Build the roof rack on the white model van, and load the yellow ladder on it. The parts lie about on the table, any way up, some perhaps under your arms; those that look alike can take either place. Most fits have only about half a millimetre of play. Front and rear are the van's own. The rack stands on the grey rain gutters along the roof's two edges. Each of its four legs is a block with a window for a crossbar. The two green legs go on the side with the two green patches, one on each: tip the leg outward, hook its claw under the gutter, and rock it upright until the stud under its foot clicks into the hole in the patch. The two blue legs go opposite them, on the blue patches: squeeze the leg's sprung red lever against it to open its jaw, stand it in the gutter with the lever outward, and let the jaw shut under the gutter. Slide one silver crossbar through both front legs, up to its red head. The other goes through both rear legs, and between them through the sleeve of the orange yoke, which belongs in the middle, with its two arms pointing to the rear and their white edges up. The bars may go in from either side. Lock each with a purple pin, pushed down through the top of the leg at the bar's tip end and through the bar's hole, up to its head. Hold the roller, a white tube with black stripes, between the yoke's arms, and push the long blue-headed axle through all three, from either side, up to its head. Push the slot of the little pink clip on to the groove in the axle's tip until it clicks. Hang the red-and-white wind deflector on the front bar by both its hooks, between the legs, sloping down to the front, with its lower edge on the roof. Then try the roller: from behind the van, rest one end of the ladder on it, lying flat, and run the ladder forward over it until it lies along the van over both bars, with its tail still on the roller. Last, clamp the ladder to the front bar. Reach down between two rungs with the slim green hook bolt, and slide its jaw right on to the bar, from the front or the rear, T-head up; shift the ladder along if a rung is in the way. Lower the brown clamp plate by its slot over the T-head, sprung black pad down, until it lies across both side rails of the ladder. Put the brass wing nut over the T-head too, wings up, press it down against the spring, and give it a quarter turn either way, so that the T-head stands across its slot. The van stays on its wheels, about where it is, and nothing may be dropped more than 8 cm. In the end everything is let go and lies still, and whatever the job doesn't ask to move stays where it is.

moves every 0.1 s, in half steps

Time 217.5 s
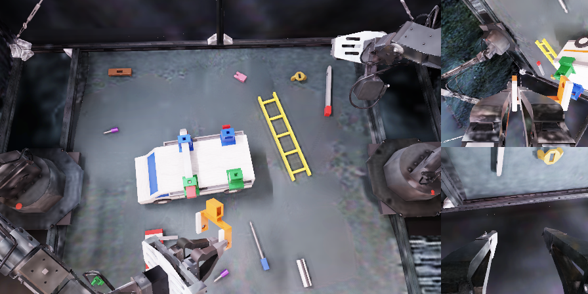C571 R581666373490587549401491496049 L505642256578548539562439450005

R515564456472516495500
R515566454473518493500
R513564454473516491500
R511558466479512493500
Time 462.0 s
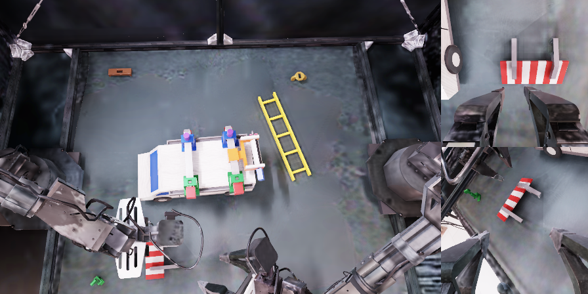C571 R497678245419547535557552564067 L460690261515599501491500600025

R490504483
R492500484503500503500
R491500485505500503500
R492498484
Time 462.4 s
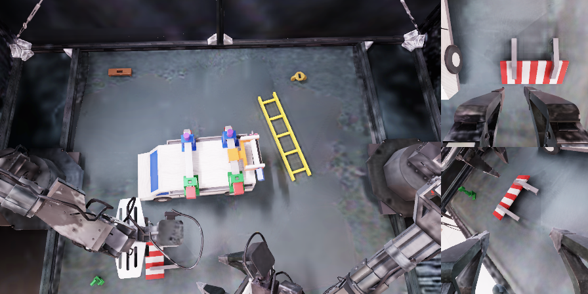C571 R496681245420547537558550564067 L460690261515599501491500600025

R492498484505498503500
R493494486
R495488486
R495484488
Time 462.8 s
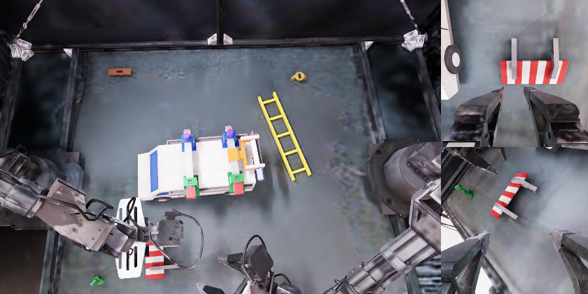C571 R496683244420547538559548565067 L460690261515599501491500600025

R495482488
R495482488
R495482488
R496486491
R498490493
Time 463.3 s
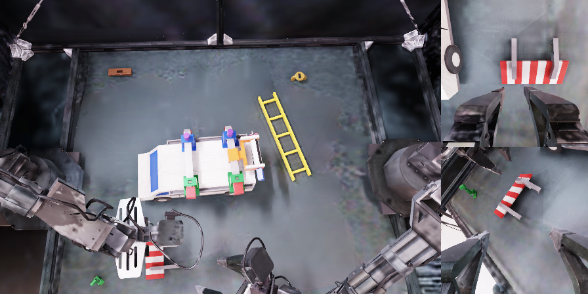C571 R496682243419546537558549566067 L460690261515599501491500600025

R499494496
R499496498
R498496500
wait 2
L502516500
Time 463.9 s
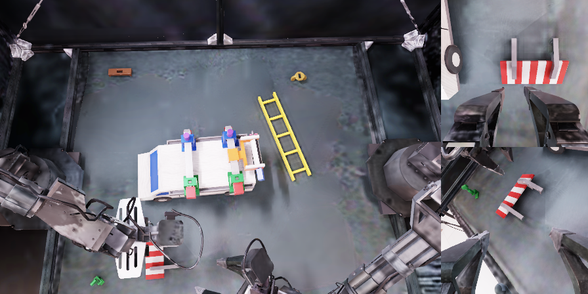C571 R496681243419545537557549566067 L461690261515599501491500600025

L503530503
L503538503
L501530504
L501526504
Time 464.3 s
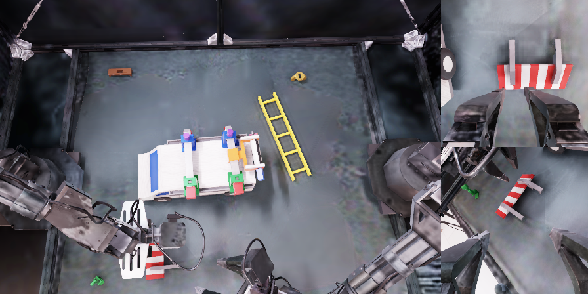C571 R496681243419545537557549566067 L461695261515599501492500600025

L503524505
L503522505
L501520506
L500516508
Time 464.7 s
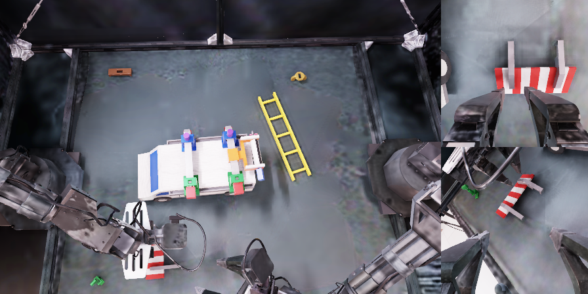C571 R496681243419545537557549566067 L462698261515599501492500600025

L500516508
L501516506
L501516506
L501510506
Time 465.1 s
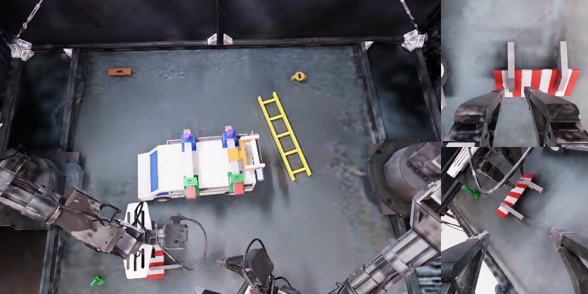C571 R496681243419545537557549566067 L462700261515599501492500600025

L501506506
L500504508
L498504508
L499504506
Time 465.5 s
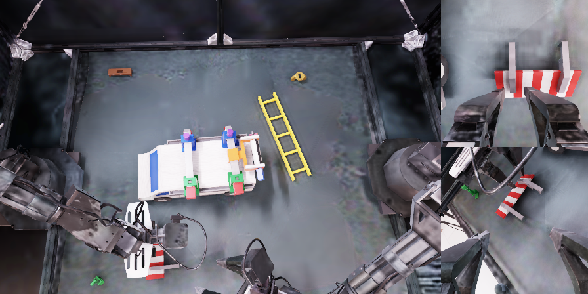C571 R496681243419545537557549566067 L462700261515599501492500600025

L499502506
hold
hold
hold
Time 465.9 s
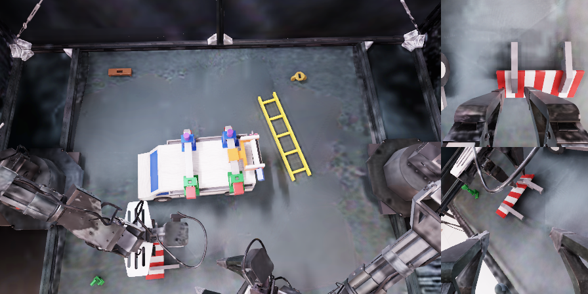C571 R496681243419545537557549566067 L462700262515599501491500600025

hold
L500500500502500500474
L500500500502500500474
L500500498502502500488
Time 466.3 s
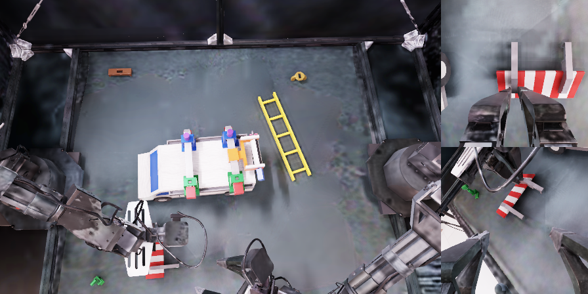C571 R496681243419545537557549566067 L462700262515599502491500600007

L500500498500502500493
L500500498500502500493
L500500498500500500493
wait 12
L500474500
L502448500
L506422508499500496493
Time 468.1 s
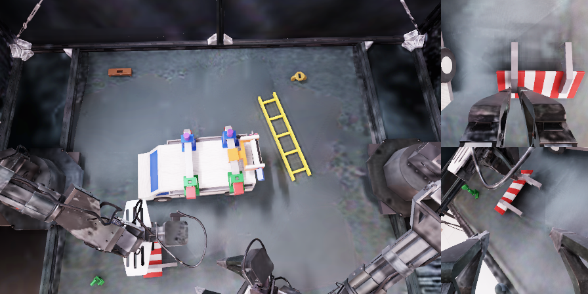C571 R496681243419545537557549566067 L461698263512599503491498600007

L514408512496500491493
L514406518496500491493
R501476506501502496500 L518396535497498487493
R499450514501504494500 L521386550498498483493
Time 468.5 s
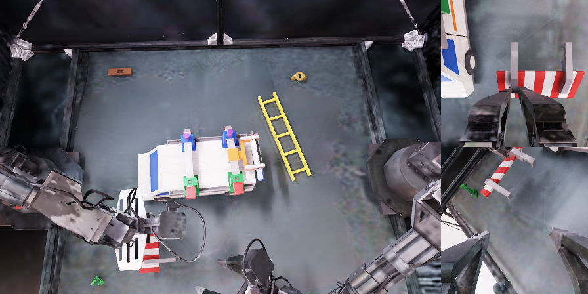C571 R496680243420546537558547567067 L462682267516599503492498600007

R495440536502510490500 L523394557498496483493
R491444553505516487500 L521408557498496483493
R491454564506520483500 L520418552498498483493
R492460566506522483500 L520424554498498483493
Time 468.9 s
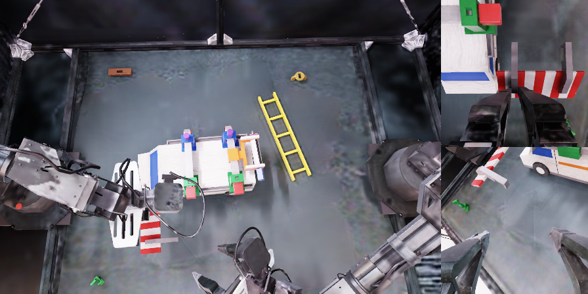C571 R495672250426550544565539565067 L465670275522598503492498600007

R494462565506520483500 L521426559498498483493
R494462565504520483500 L520428561498496483493
R493462562504520483500 L523438567498496481493
R492462564506520483500 L523448574499498479493
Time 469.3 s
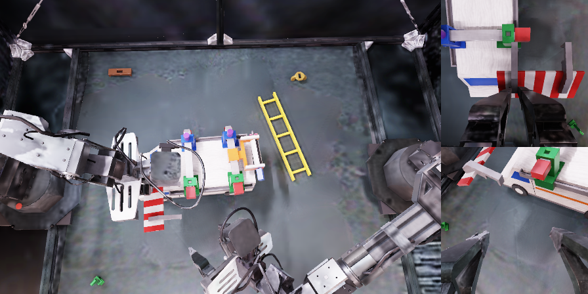C571 R495666262439556556577526558067 L468660287529596503492499600007

R495464563506518483500 L523454576499498477493
R494466565507520481500 L525470576499496477493
R493468562507520481500 L525486576499496477493
R494476558506518483500 L521500573499496479493
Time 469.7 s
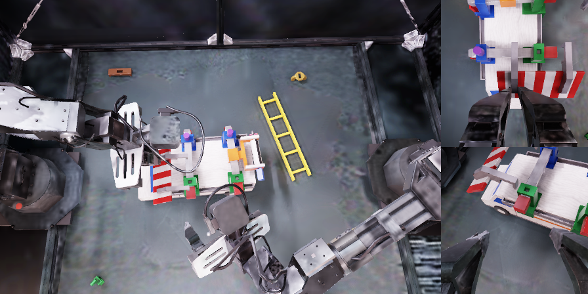C571 R494658273452559564585514551067 L472657300540592504492500600007

R494490540505512487500 L512504552499496485493
R494494532505510489500 L507514531499496489493
R495494528504510491500 L504524516499500494493
R495494530504510491500 L503530511499500494493
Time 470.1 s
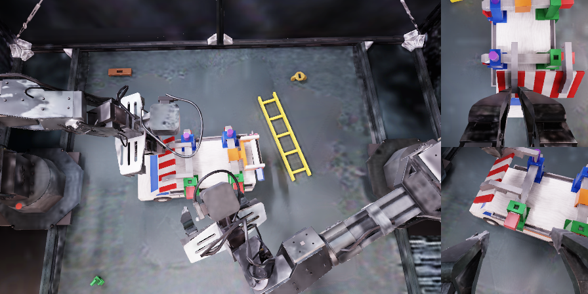C571 R494655279459560569588507546067 L473660306544590504491500600007

R495496528502508492500 L503528513
R497502522502506492500 L503524511
R496500517501506494500 L502520509
R495502513501506494500 L502516509
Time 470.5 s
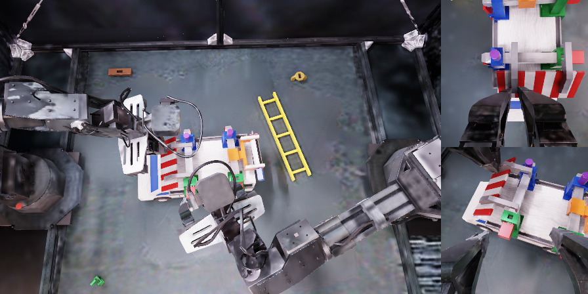C571 R494654282464561571590503543067 L473664307545589504491500600007

R495504513503504497500 L501514506
R495504511503504497500 L501512506499498496493
R495502513503504497500 L500514508
R494502515 L502514509
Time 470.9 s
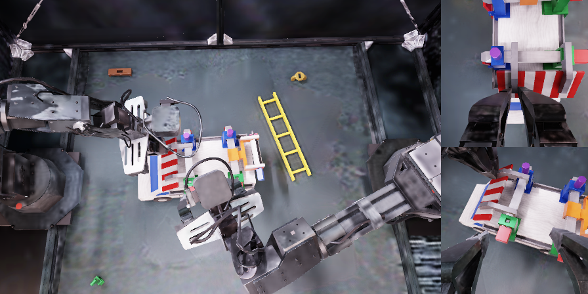C571 R494653284466561572591501542067 L473666307546589504491500600007

R493504511 L501508506
R494506507 L501504504
R495506505
R495506503
R495506503 L501502504
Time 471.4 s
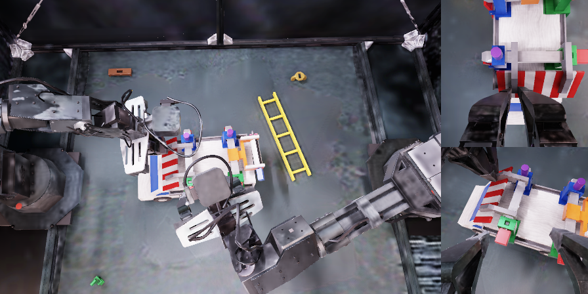C571 R494653284467561572591500542067 L473667308546589504491500600007

R495506503
R498502501
hold
hold
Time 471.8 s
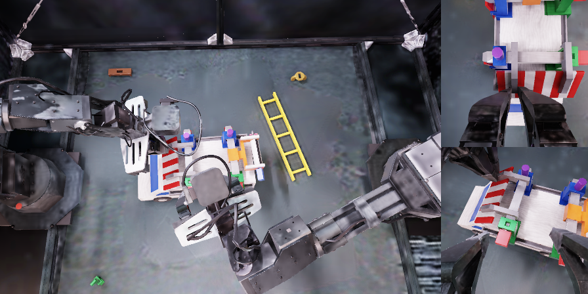C571 R493654285467561572591500541067 L473667308547588504490501600007

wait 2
L499502504
L498502508
L498504510
L498504508
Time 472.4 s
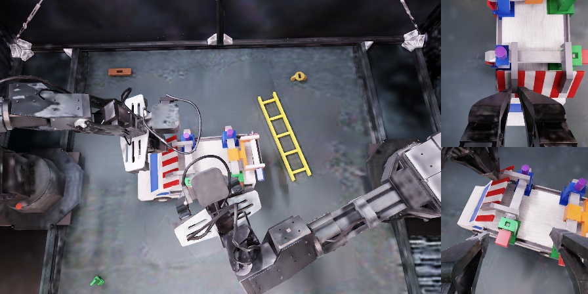C571 R493654285467561572591500541067 L473667309547588504490501600007

L499502504
hold
hold
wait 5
L502504500
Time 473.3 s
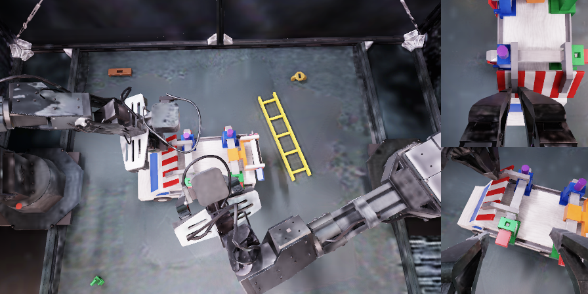C571 R493654285467561572591500541067 L473668310547588504490501600007

L502508500
L500512498
L500514498
L500512498
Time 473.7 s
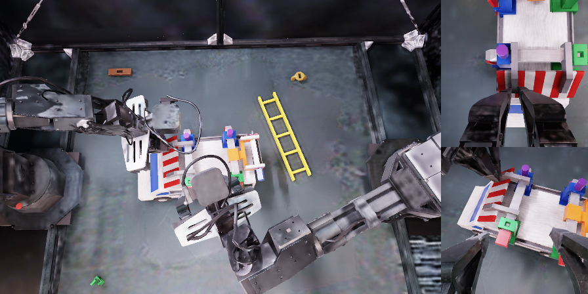C571 R493654285467561572591500541067 L473669310547588504490501600007

L500514498
L500514498
L500514498
L500514498
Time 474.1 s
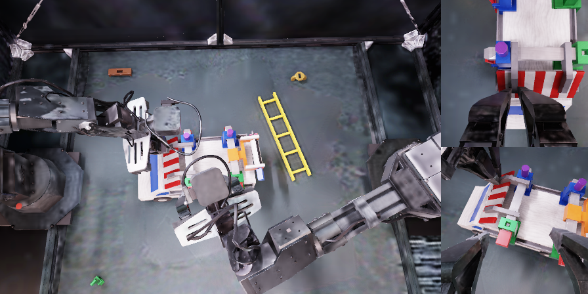C571 R493654285467561572591500541067 L473672310547588504490501600007

L500514498
L500510498
L500500500
L500500500500500500493
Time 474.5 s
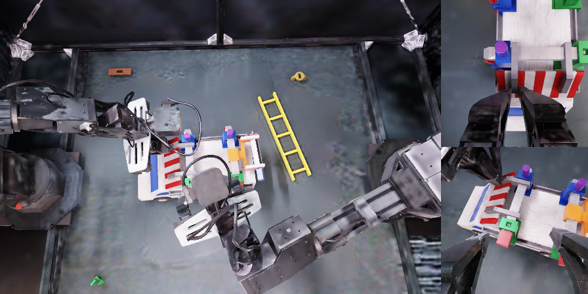C571 R493654285467561572591500541067 L473672310548588504490500600007

hold
hold
L500500500500500500514
L500500500500500500507
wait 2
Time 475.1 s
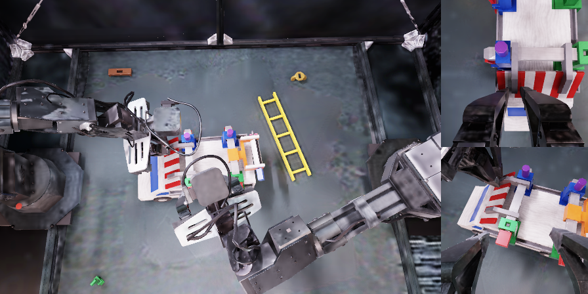C571 R493654285467561572591500541067 L473672310548588504490501600014

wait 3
L496494499
L492488498
L478460499
L467434498
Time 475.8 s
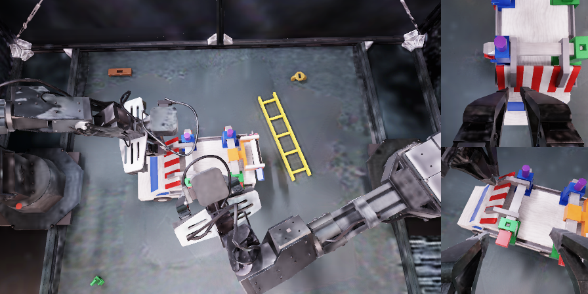C571 R493654285467561572591500541067 L470670309546589503491501600014

L477444501
L495464503
L503480503
L507482504
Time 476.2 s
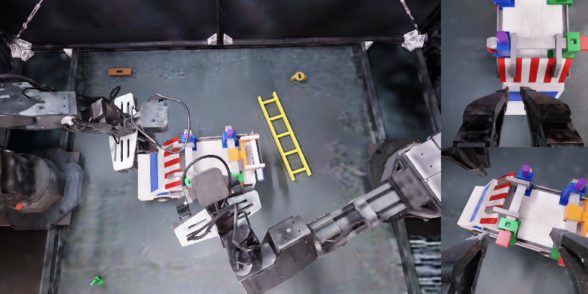C571 R493654285467561572591500541067 L468666309546589503491501600014

L507482504
L505484503
L506488501
L504492501
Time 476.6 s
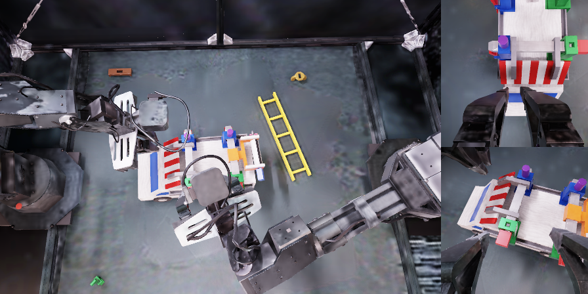C571 R493654285467561572591500541067 L469664309547588504491501600014

L501496502
hold
hold
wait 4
L508476502498500500485
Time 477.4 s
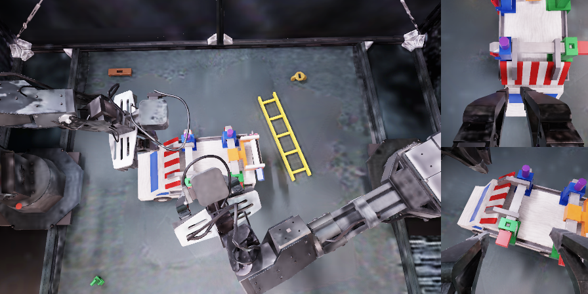C571 R493654285467561572591500541067 L469663309548588504491501600009

L514450503496500501485
L538450512487502501500
L558464516479504501500
L563478520477504503500
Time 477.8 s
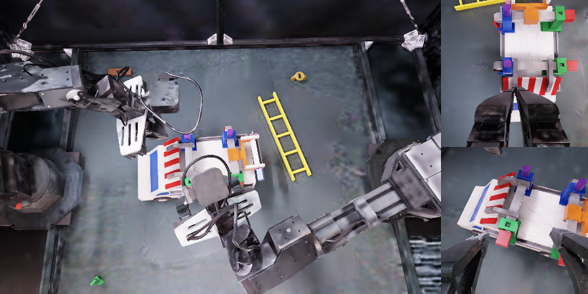C571 R493654285467561572591500541067 L475656311548588498492507599000

L567500519475504502500
L572520518473504500500
L570530517475504500500
L564542516477504501500
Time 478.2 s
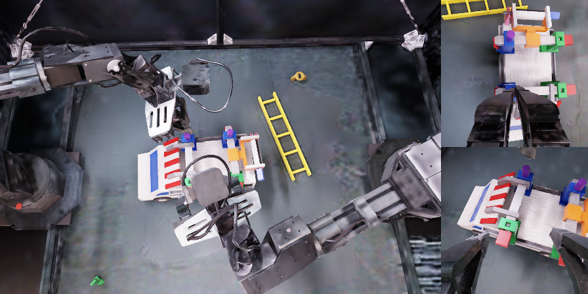C571 R493654285467561572591500541067 L488658315547586483494522597000

L559550512480504499500
L551552510482504500500
L535536507488502499500
L525532498492500498500
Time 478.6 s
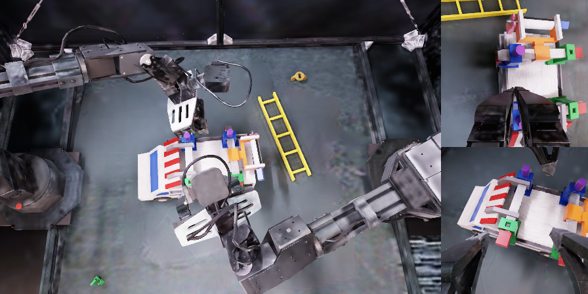C571 R493654285467561572591500541067 L496666317547585474495531595000

L520532495
L516534492
L511532488
L508528485
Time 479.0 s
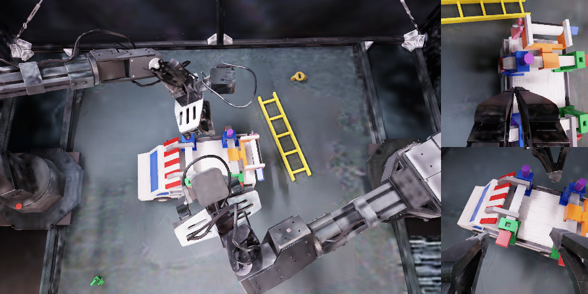C571 R493654285467561572591500541067 L499670318549584475495532595000

L504528484
L500526484
L500524484497504503500
L498522483495504503500
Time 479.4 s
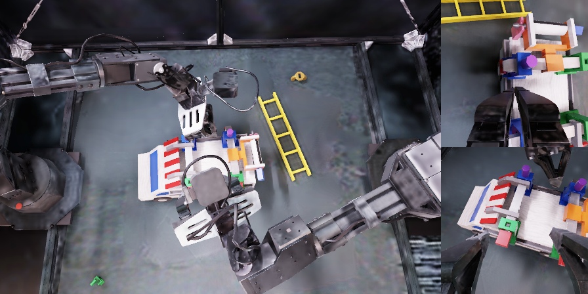C571 R493654285467561572591500541067 L500672318548584475495532595000

L500520484
L499518485
L499516487
L498514485
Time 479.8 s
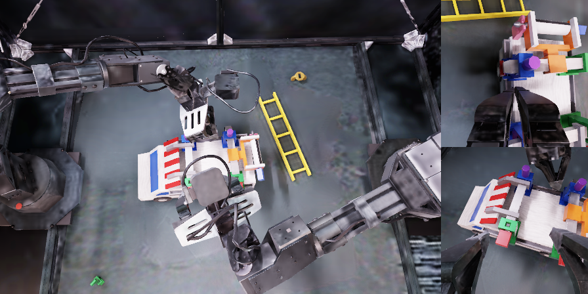C571 R493654285467561572591500541067 L501674318548584474495533594000

L495510486
L495508486
L495508486
L495508488
L495508488
L496506493
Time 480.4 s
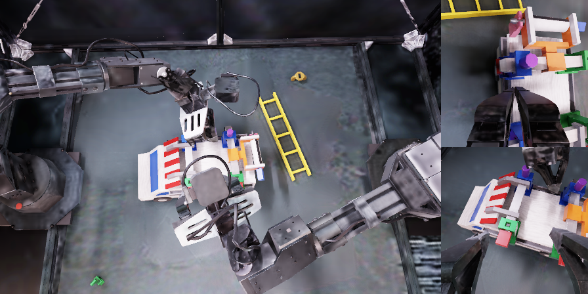C571 R493654285467561572591500541067 L501675316547584473496533594000

L497502495
hold
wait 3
L504498501
L510500502
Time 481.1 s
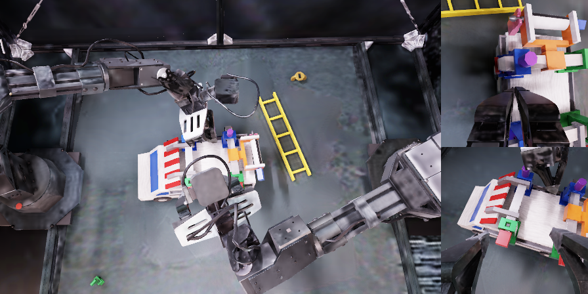C571 R493654285467561572591500541067 L500676316547584472496534594000

L514498501
L518496502
L519494505
L519492505
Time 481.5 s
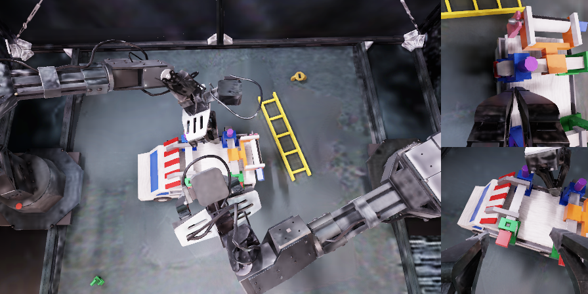C571 R493654285467561572591500541067 L502676315547584472496534594000

L519492505
L519494507
L515492506
L512494503
